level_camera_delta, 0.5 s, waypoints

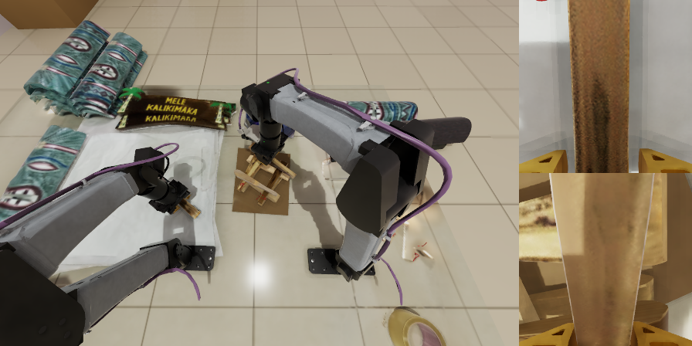R 31 458 256, 3 100 -4, 62 1 78, 23. L -283 543 123, 0 100 0, 58 0 81, 32. Camera 563, 0 92 40, 100 0 0

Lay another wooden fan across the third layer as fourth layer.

R492521502499486497494 L500500500500500500499
